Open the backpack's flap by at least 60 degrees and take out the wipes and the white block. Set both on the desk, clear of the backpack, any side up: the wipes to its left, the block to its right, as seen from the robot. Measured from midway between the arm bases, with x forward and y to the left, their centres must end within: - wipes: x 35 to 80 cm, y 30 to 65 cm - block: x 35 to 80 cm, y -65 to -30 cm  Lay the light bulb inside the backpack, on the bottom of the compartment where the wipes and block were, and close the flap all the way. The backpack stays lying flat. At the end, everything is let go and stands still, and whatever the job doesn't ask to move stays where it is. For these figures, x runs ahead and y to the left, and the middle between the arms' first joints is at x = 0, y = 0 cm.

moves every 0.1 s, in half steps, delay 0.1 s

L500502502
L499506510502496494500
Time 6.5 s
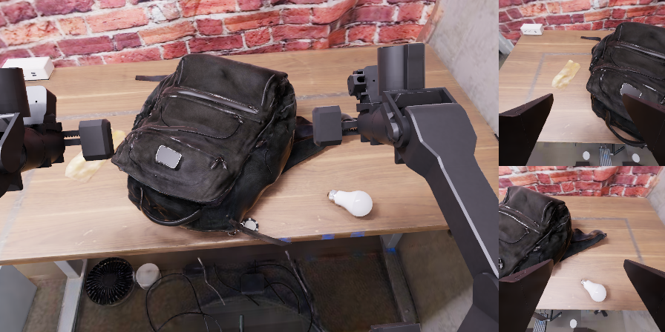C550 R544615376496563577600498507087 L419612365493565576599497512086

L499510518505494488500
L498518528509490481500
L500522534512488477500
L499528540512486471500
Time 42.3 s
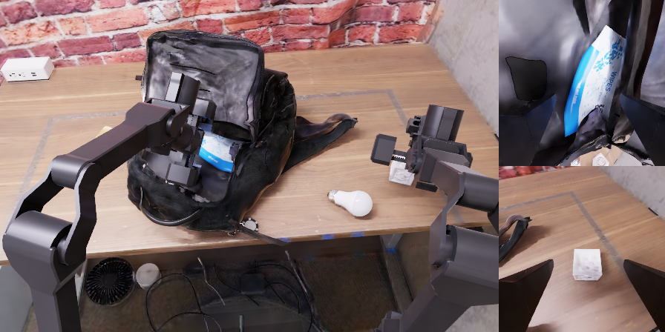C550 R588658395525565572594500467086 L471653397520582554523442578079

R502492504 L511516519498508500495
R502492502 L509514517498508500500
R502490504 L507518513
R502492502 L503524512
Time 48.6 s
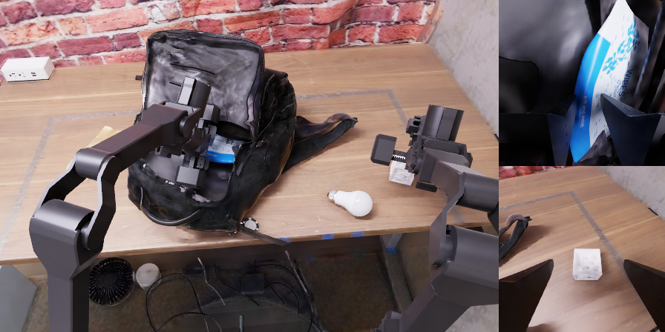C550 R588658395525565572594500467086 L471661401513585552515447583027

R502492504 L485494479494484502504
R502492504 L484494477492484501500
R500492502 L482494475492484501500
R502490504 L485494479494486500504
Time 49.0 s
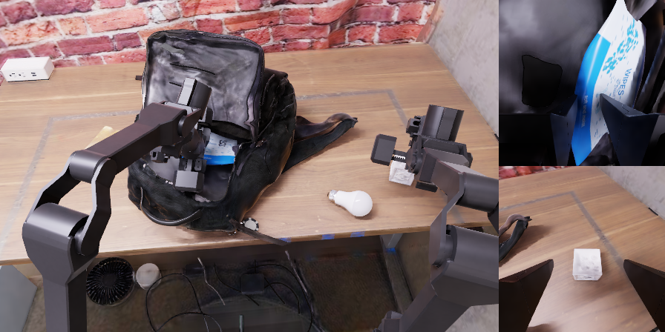C550 R588658395525565572594500467086 L468660396505587549506451587025

R500492504 L489492479494492500500
R500490504 L490492475494494500500
R500492502 L490490473496496500504
R500492502 L490492475
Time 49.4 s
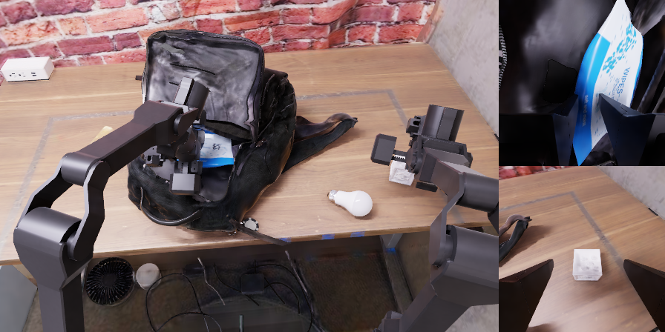C550 R588658395525565572594500467086 L465658392502589546501454589023

R500494502 L492490477
R502494502 L490486477500498500504
R502494502 L492482477
R500494502 L493486479
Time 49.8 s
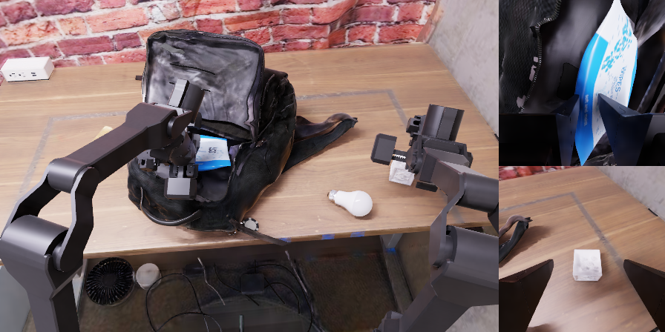C550 R588658395526564572594500467086 L464656387502589545500455589021

R500494502 L493480485504500500504
R500494502 L493474489506500500500
R502494502 L493472489506500500500
R502494502 L493472489506500500504
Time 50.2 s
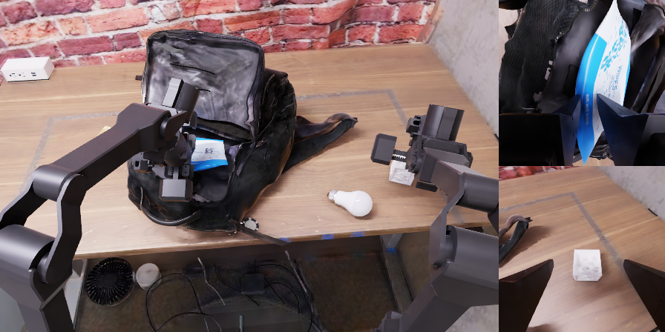C550 R588658395526564572594500467086 L462652384502588547499453588018

R500494502 L493478491506500500500
R500496502 L492476493508500499500
R500496502 L492472493508500499500
R502496502 L494468494508500501500
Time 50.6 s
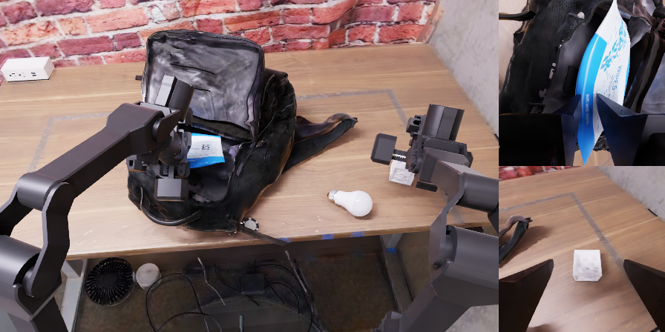C550 R588658395526564572594500467086 L461647383503586551499449586017

R500494502 L494468494510500501500
R500494502 L492468493510500501500
R500494502 L492468493510500499500
R502494502 L492468493508500499500
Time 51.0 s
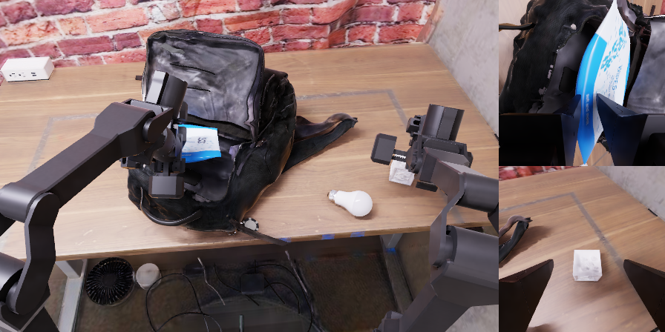C550 R588658395526564572594500467086 L460641381502583556499444583017

R502494502 L492474493506500500500
R500494502 L494474496508500501500
R500496502 L492472493510500499500
R500496502 L492470493510500499500
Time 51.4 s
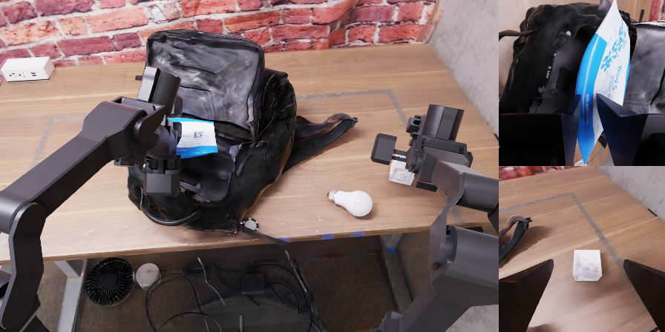C550 R588658395526564572594500467086 L459636380503580560499440580017

R502494502 L492470493508500501500
R500494502 L495468492508502501500
R500496502 L495466492510500501500
R500494502 L492468493510500499500
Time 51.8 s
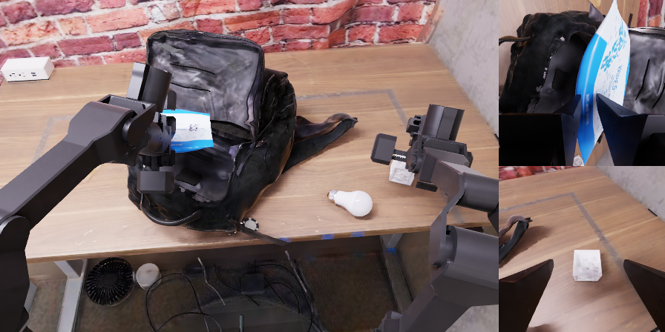C550 R588658395526564572594500467086 L457631379503576565499435576017

R500496502 L494474496508500499500
R502494502 L498486496
R500494502 L500494498
R500494502
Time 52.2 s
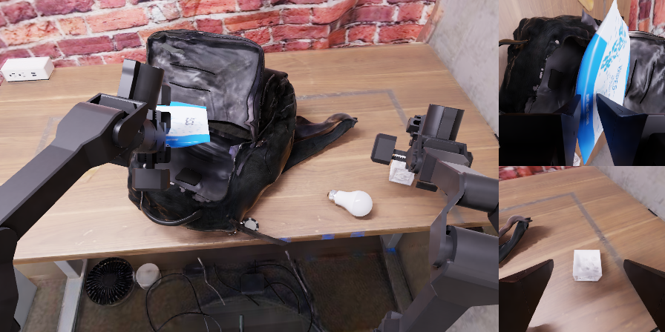C550 R588658395526564572594500467086 L456627378504573568499432574017

R500496502
R502494502
R502496502
R500494502
R500496502
R500494502
R502496502
R502494502
R500494502
R500494502
R500494502 L490502503
R500494502 L460508505498496500500
R500496502 L419516508496492502500
R500494502 L381524506496488502500
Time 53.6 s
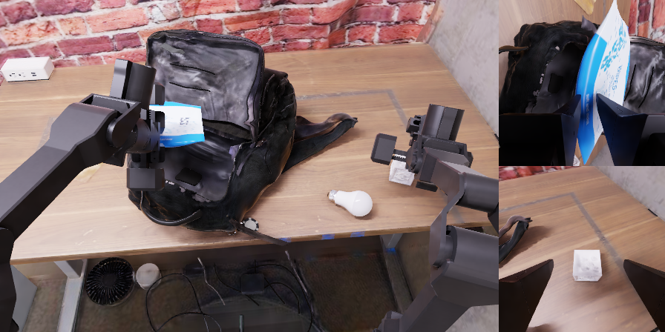C550 R588658395526564572594500467086 L451627379502574568498432574017

L358526498498486500500
R500496502 L345528485498484500500
L341528473500482500500
R502496502 L350526462502484500500
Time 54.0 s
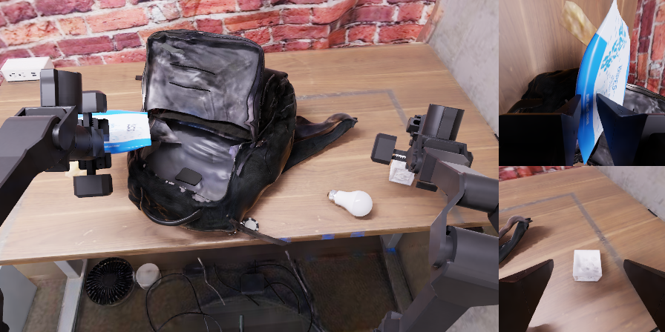C550 R588658395526564572594500467086 L422632377495575566490434574017

R502496502 L365524455502484500504
L387520452502486500500
L417514458502490500500
L452508473
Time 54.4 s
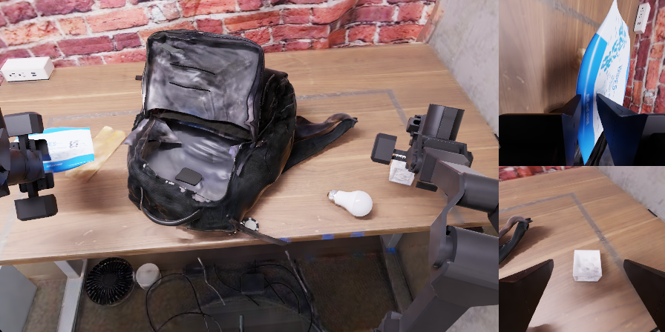C550 R588658395526564572594500467086 L397636369488574567481432571016

L483504489
hold
hold
hold
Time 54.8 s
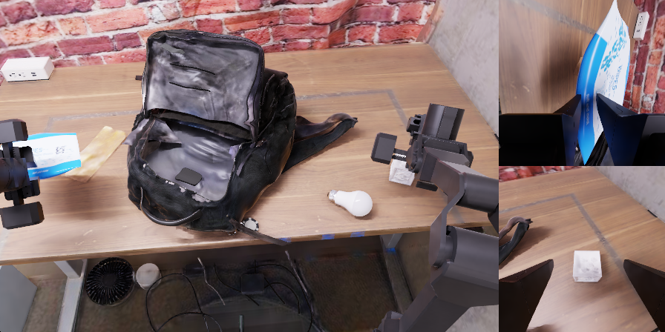C550 R588657395526564573594500467086 L393637366487573567481432571016

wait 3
L494510504
L475530508500496500500
L457564513498492498500
L441592512498490498500
L431612505498488500500
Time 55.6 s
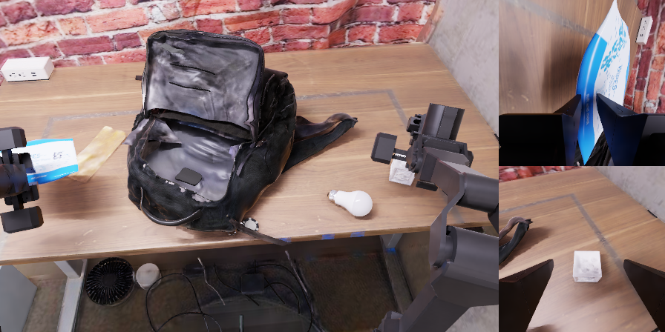C550 R588657395526564573594500467086 L387645368485574566478432570016

L432618495498486500500
L439614484498488500500
L450600476498488500500
L463578477500492500500
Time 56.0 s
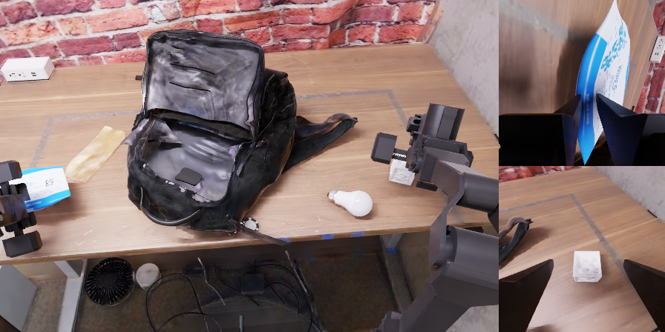C550 R588657395526564573594500467086 L375668366480574564472433569016

L479548485500494498500
L490520493
L498506498
L502502500
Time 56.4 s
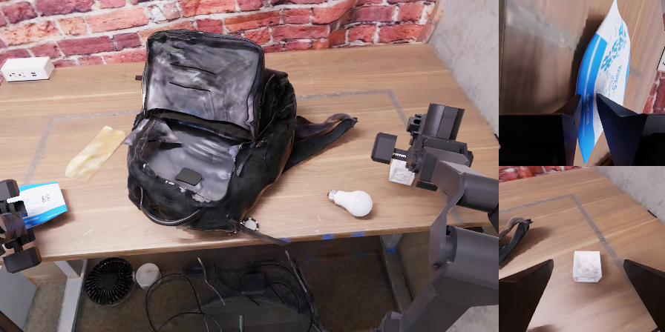C550 R588657396526564573594500467086 L371676363478574563469433568016

hold
hold
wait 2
L500512500500500500490
L498524500
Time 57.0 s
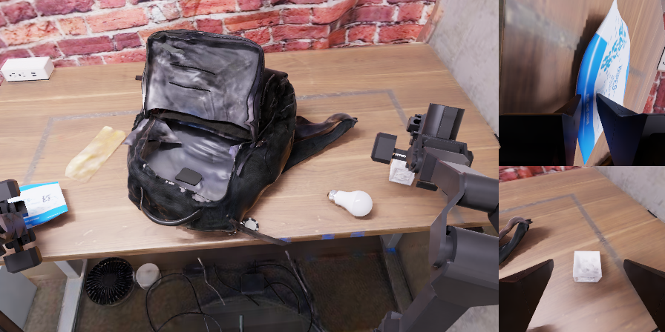C550 R588657395526564573594500467086 L371676363478574563469433568016

L500518500500500500520
L500508498498500500520
L502506496498500500517
hold
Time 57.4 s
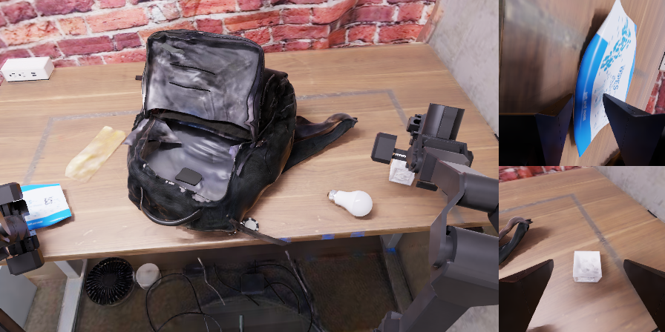C550 R588657395526564573594500467086 L371679363478574563469433568037

hold
hold
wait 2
L502490494500500500510
L505480490500500500510
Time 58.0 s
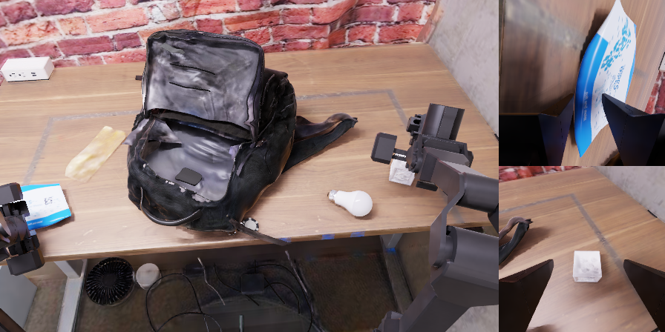C550 R588657395526564573594500467086 L371679363478574563469433568036

L505474486500500500506
L505474486
L505474486
L505476486
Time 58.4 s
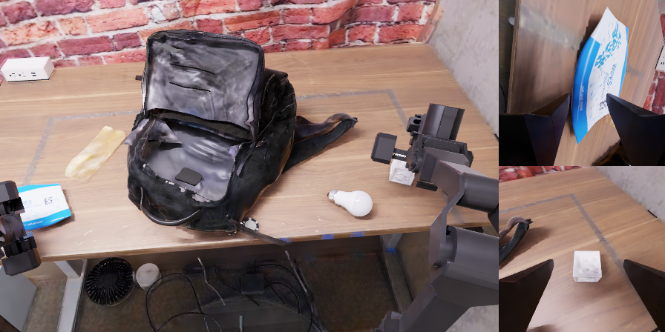C550 R588657395526564573594500467086 L372674361477574563469433568045

L503474488500500500540
L505472488500500500540
L505472488500500500528
L505470490500500500507
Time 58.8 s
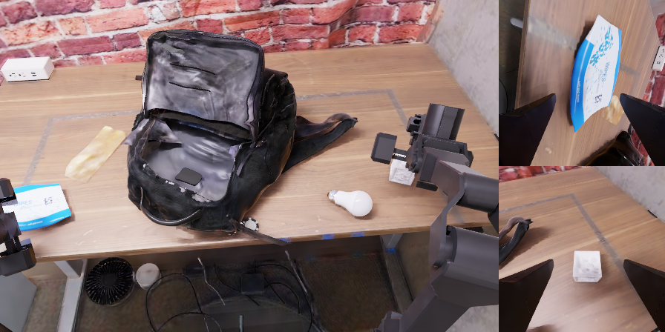C550 R588657395526564573594500467086 L373669358478574563469433568084

L503470490
L503472490
L502484494
L502494500
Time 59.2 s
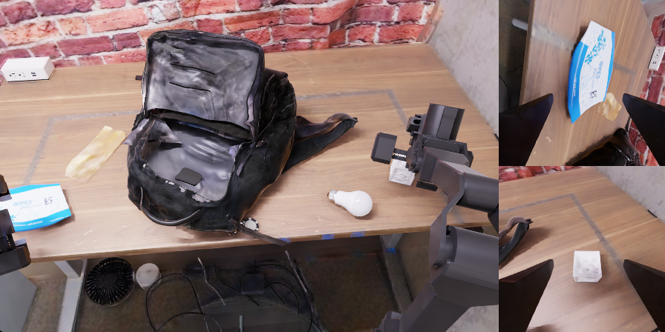C550 R588657395526564573594500467086 L373663356478574563469433568086

hold
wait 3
R498502498498500498500
R492508497492492495500
R486514495486484493500
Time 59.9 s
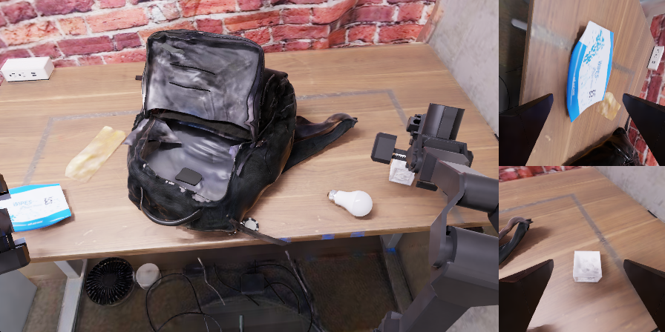C550 R588657395525564572595499468086 L374663357478574563469433568086

R483520491479476490500
R477522486475468488500
R471524482471460488500
R465526478469454488500
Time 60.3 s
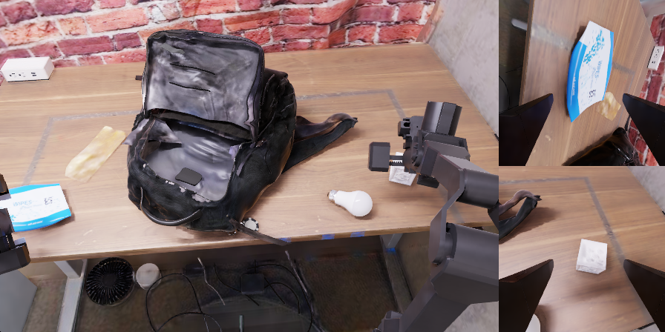C550 R585661393517573566598489486086 L374663357478574563469433568086

R462526471467450488500
R460522467467446490500
R456518463468444494500
R457512461472444496500
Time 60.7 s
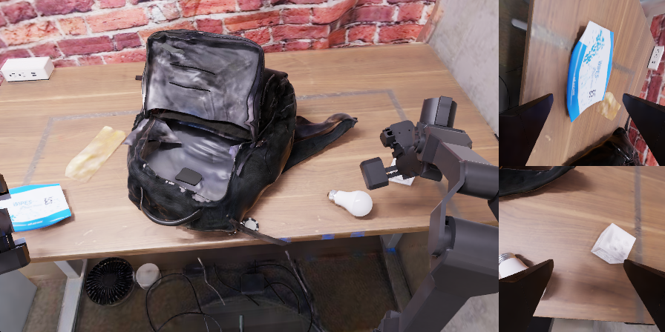C550 R578665386501585552595483525086 L374663357478574563469433568086

R457508459474444498500
R459502457478444500500
R461498457482448505500
R466494464485454507500
